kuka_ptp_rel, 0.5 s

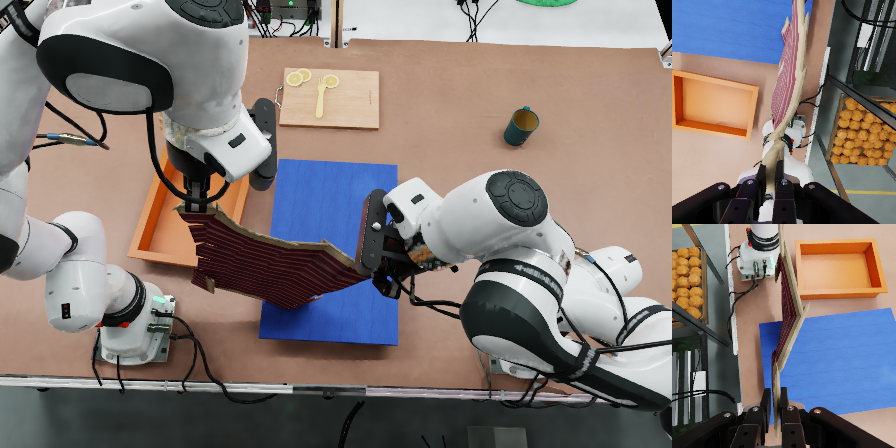R joints 28 -54 39 -122 39 98 -22, -27 -73 515, 5 37 -93, 99 -12 1, 13. L joints -78 -10 -4 -69 -3 44 0, 27 203 660, -8 24 -97, -99 -11 5, 12. Camera -276 0 1282, 40 -1 -92, 3 -100 2

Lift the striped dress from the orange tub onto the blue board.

R: PTP_REL {A1 -0.17, A2 4.87, A3 -0.37, A4 11.40, A5 -3.29, A6 -13.24, A7 2.57}
R: GRIP(0.0)
L: PTP_REL {A1 -1.98, A2 -3.05, A3 -3.36, A4 -5.09, A5 -1.67, A6 6.67, A7 -2.73}
L: GRIP(0.0)
